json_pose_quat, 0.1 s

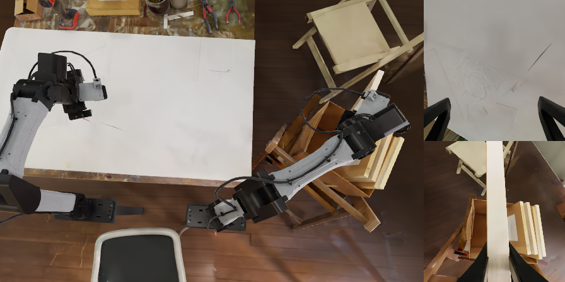R 302 -628 254, 53 -40 -75, -42 -89 18, 16. L 361 218 185, 36 -1 -93, -91 -24 -34, 98. Camera 20 -223 1039, 24 2 -97, 6 -100 -1
{"right": {"position": [0.302, -0.628, 0.254], "rotation": [0.156, 0.919, -0.174, 0.316], "gripper": 0.016}, "left": {"position": [0.361, 0.218, 0.185], "rotation": [0.108, -0.775, 0.605, -0.146], "gripper": 0.098}}

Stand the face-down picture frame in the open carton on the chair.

{"right": {"position": [0.296, -0.620, 0.238], "rotation": [0.152, 0.921, -0.173, 0.313], "gripper": 0.000}, "left": {"rotation": [0.109, -0.775, 0.606, -0.146]}}
